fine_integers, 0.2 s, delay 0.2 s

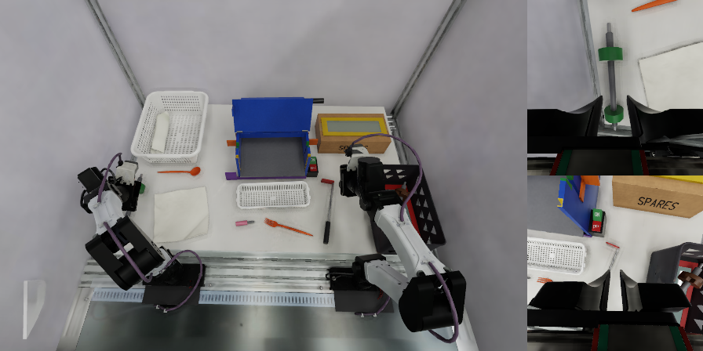R 290 -257 139, 75 14 -65, 18 -98 0, 18. L 228 492 86, 55 13 -82, -8 -98 -21, 46. Camera -171 2 960, 51 2 -86, 3 -100 0
29016,-25667,13906,-27733,-2561,-12794,1789,22786,49235,8642,-28349,1958,-8438,4646

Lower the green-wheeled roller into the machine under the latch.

29023,-25667,13900,-27746,-2567,-12769,1696,23373,50918,9125,-28037,1365,-8522,4666
